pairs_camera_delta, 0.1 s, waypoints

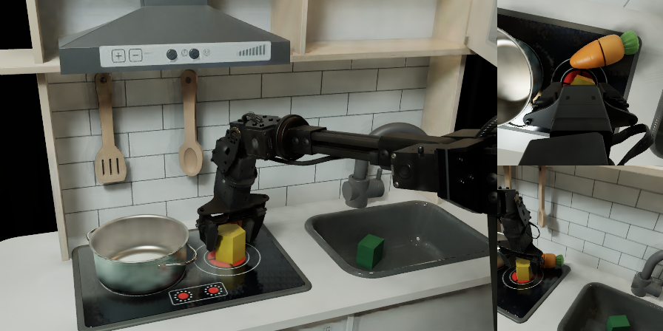R -26 91 701, -16 82 56, 87 -16 48, 50. Camera 381, 2 -93 -37

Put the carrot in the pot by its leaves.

position x=+0 y=-28 z=-11 rotation rx=+0.0 ry=+0.1 rz=-0.9 grip=+1
